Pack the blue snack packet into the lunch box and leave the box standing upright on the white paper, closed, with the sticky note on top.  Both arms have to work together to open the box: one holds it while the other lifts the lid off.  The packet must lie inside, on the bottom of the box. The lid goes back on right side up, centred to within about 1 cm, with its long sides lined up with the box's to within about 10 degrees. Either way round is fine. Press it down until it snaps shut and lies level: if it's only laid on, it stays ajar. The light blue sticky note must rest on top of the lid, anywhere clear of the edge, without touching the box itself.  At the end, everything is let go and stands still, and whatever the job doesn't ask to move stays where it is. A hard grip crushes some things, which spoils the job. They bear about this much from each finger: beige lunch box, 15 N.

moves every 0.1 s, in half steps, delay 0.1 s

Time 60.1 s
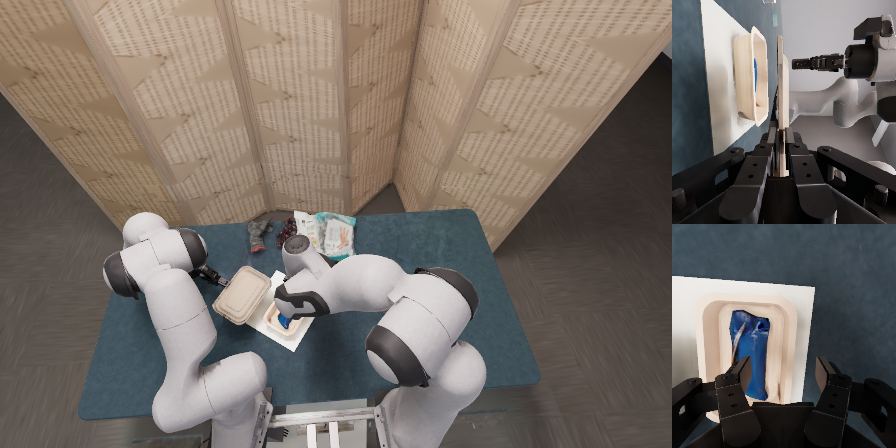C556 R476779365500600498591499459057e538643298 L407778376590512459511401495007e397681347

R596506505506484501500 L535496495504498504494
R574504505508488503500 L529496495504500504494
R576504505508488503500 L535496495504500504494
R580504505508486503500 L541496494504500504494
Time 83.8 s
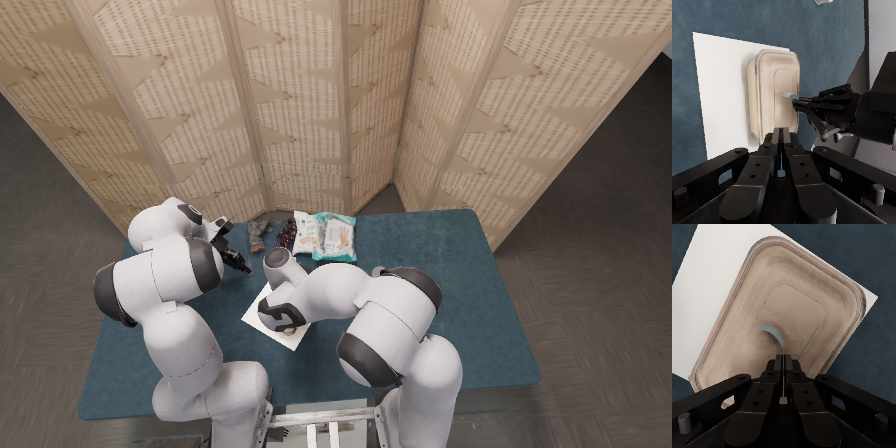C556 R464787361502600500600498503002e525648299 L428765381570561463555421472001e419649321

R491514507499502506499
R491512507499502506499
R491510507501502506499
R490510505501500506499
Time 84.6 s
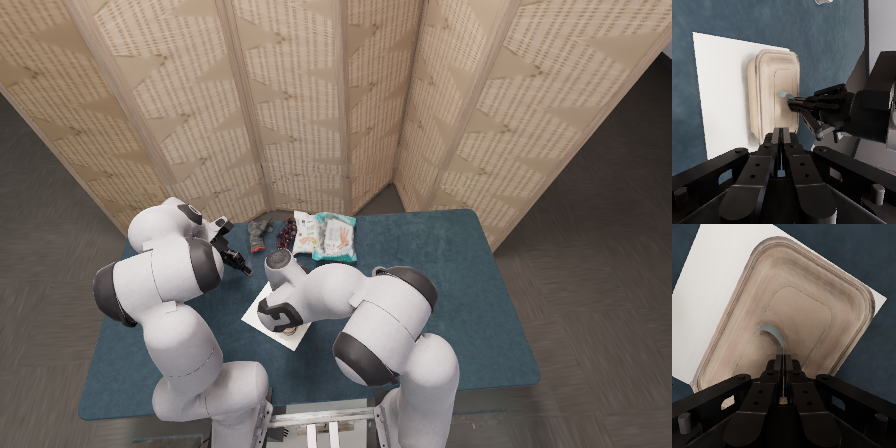C556 R463789362500600500600500502002e523648300 L428765381570561463555421472001e419649321

hold
hold
hold
R500498498500500500535
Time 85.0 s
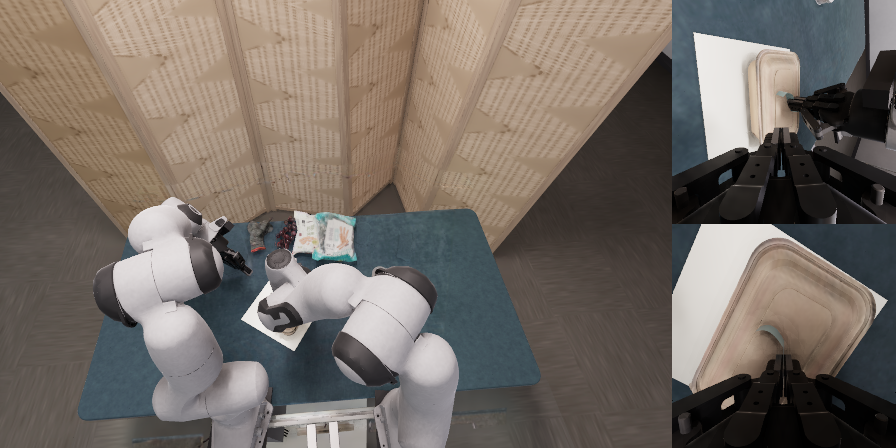C556 R463789362500600501600500503002e523649300 L428765381570562463555421472001e419649321

R500498498500500500535
R500498498500500500532
R500498498500500500524
R500498498500500500515
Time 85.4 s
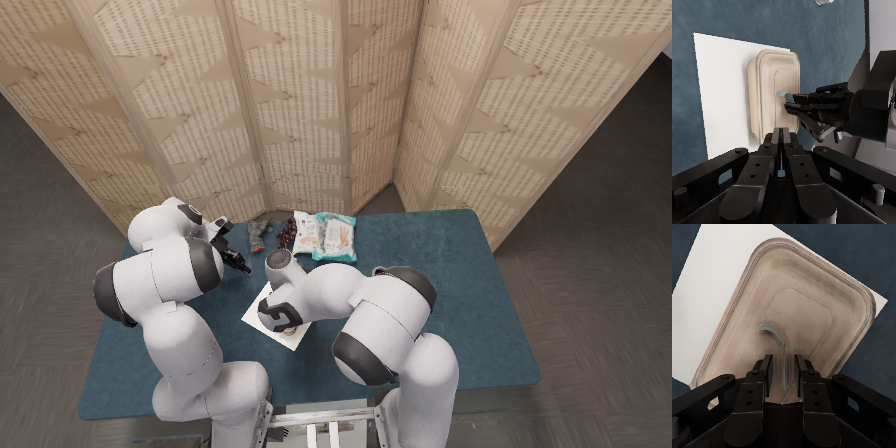C556 R463789362500600501600500503025e523649300 L428765381570562463555421472001e419649321

R500498498500500500507
hold
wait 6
R500482500
R500466498
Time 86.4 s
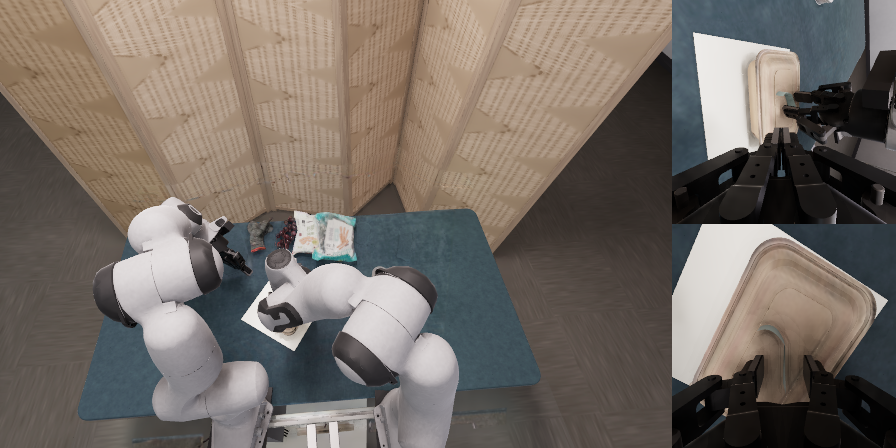C556 R462789362500600501600500503036e523648300 L428765381570562463555421472001e419649321

R502438498
R508418499
R534398505
R557386511
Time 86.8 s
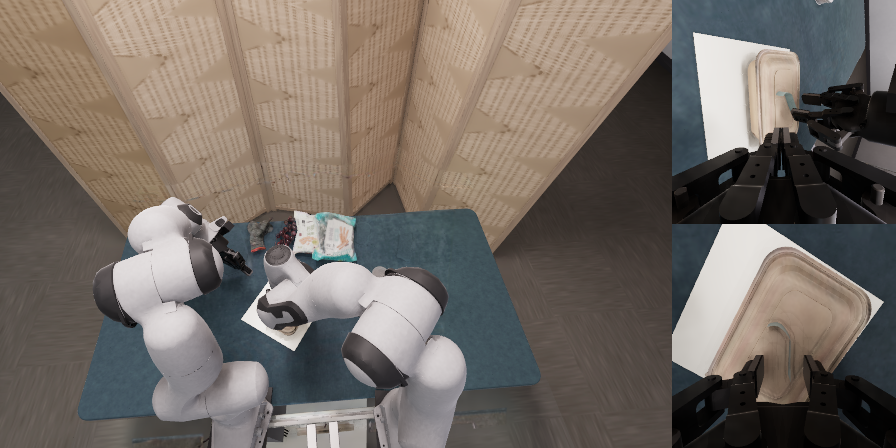C556 R461782363498600501600502504036e528646298 L428765381570562463555421472001e419649321

R579392517
R595406519
R578440509
R554470501
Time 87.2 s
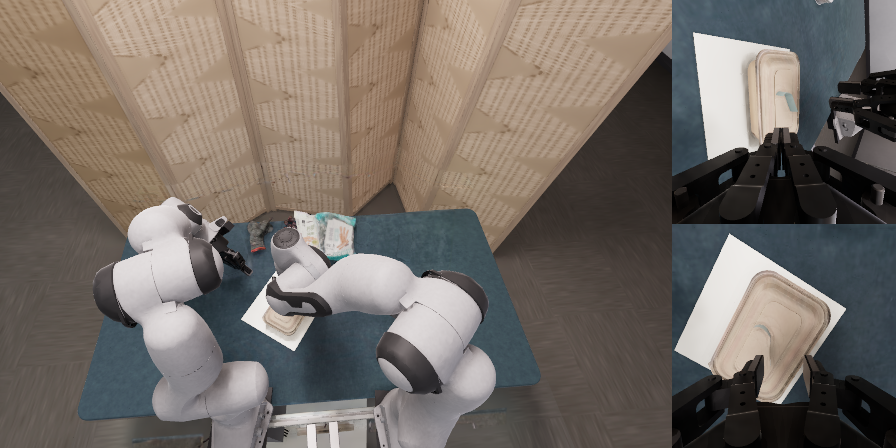C556 R469766366498600501600502504036e542642295 L428765381570562463555421472001e419649321

R533492495
R521504494499502494500
R518506498499502494500
R516504499499502494500
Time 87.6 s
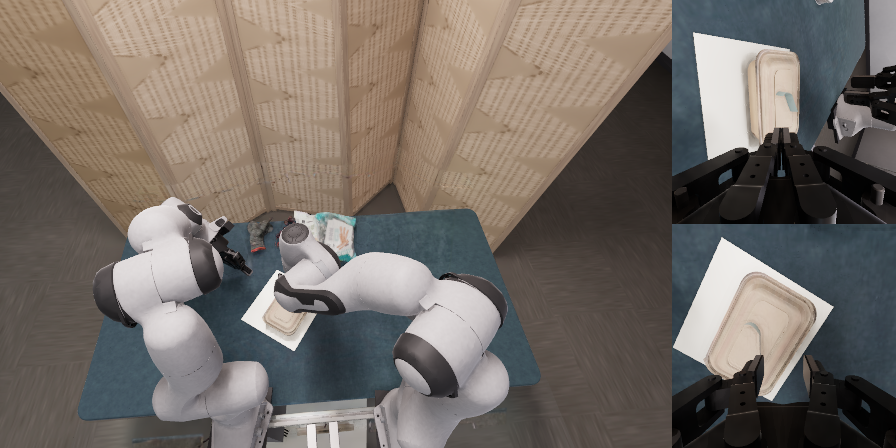C556 R473764366497600500600503503036e548641294 L428765381570562463555421472001e419649321

R514502501501502494500
R510500503
R504498502
hold
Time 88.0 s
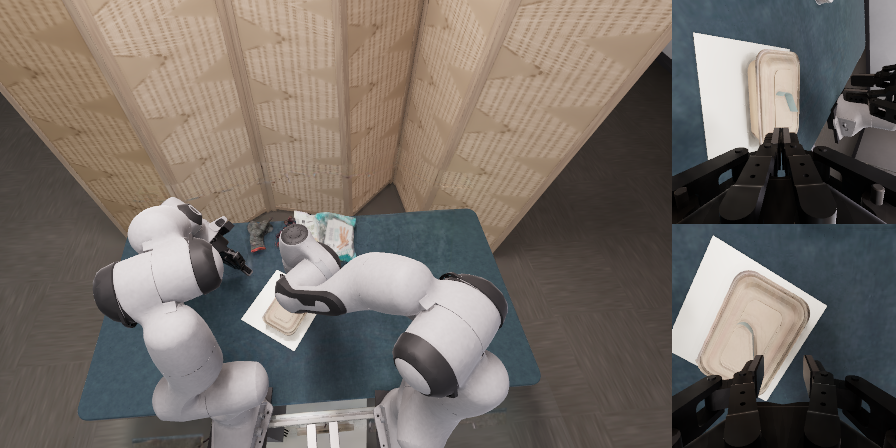C556 R475764366499600500600500503036e548641294 L428765381570562463555421472001e419649321

hold
hold
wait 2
L500500500500500500535
L500500500500500500535
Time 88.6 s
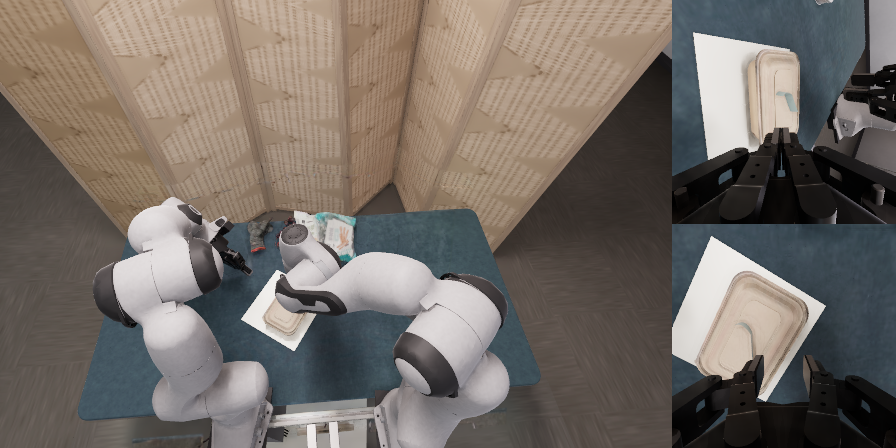C556 R475764366500600500600500502036e548641294 L428765381570562463555421472003e419649321

L500500500500500500532
L500500500500500500523
L500500500500500500514
L500500500500500500506
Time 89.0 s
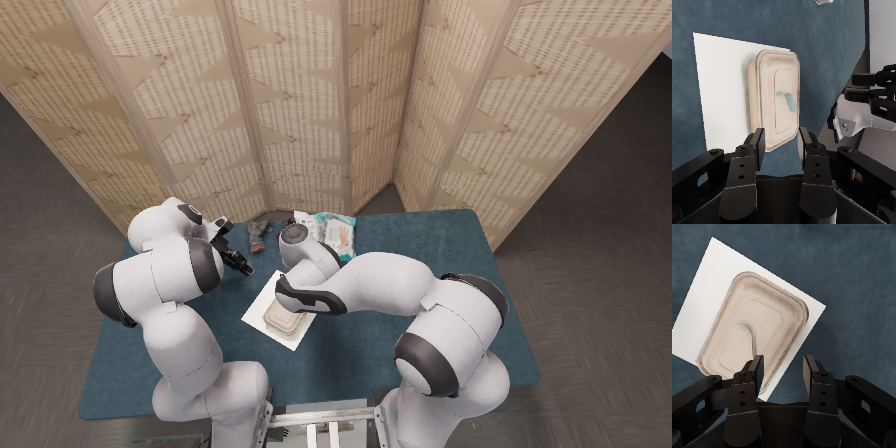C556 R475764366500600501600500502036e548641294 L428765381570562463555421472033e419649321

hold
hold
hold
hold
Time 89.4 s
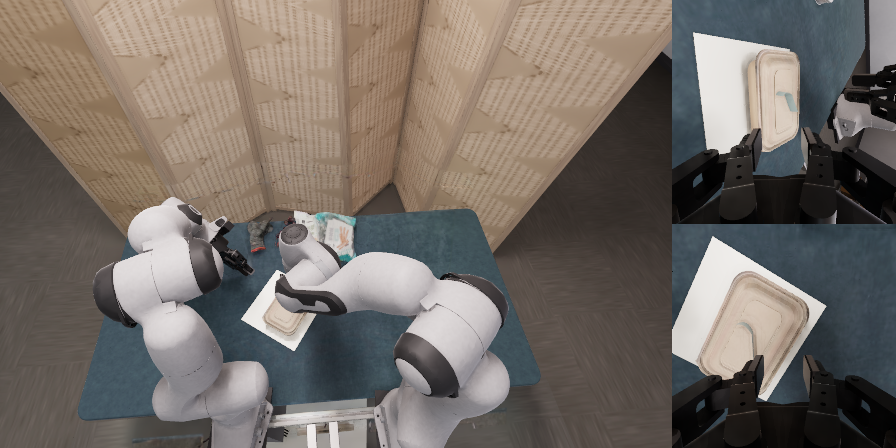C556 R475764366500600501600500503036e548641294 L428765381570562463555421472036e419649321

hold
hold
hold
hold
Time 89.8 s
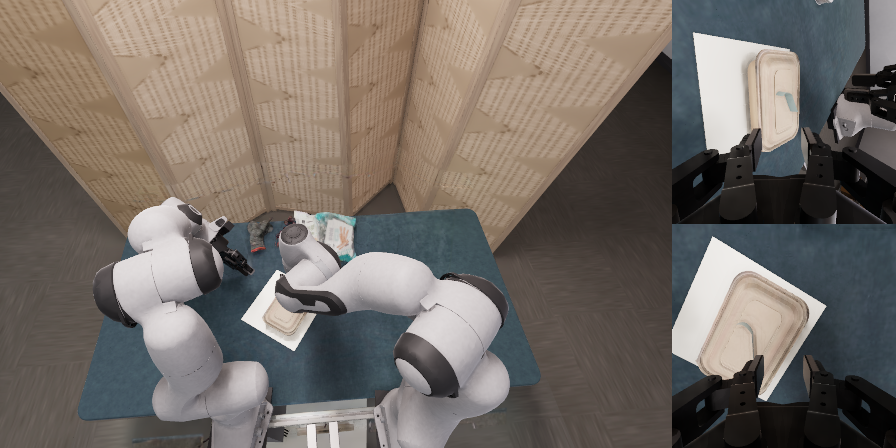C556 R475764366500600501600500503036e548641294 L428765381570562463555421472036e420649321

hold
hold
hold
hold
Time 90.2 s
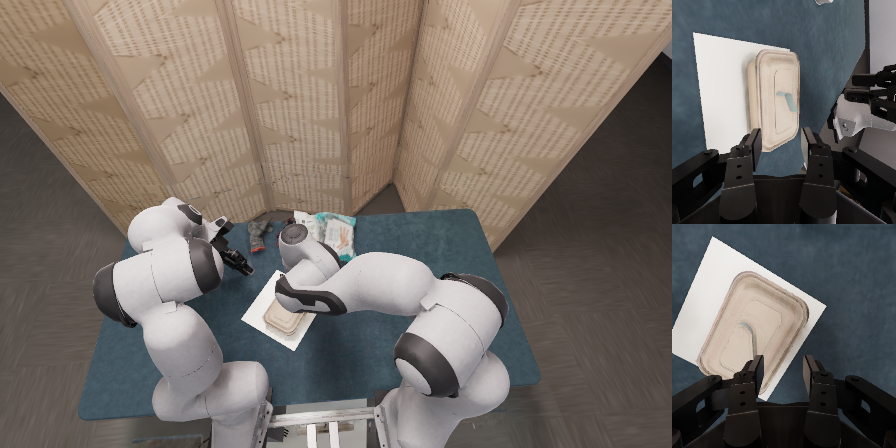C556 R475764366500600501600500503036e548641294 L428765381570562463555421472036e420649321

done
